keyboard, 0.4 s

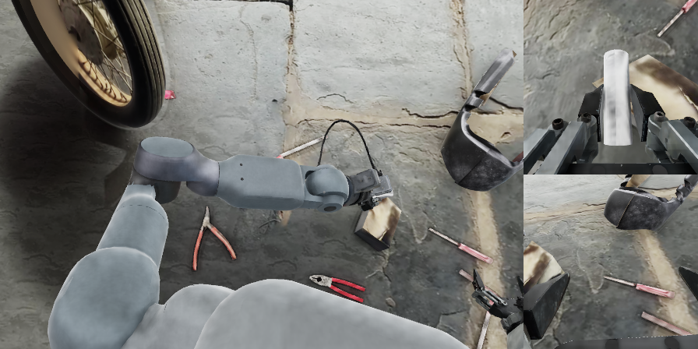R 557 933 40, 12 58 81, 99 2 -16, 101. L 327 1031 256, 63 77 15, 23 0 -97, 24. Camera 1207, 0 96 29, 100 0 0

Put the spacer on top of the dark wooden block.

L> d23 f13 s29 x24
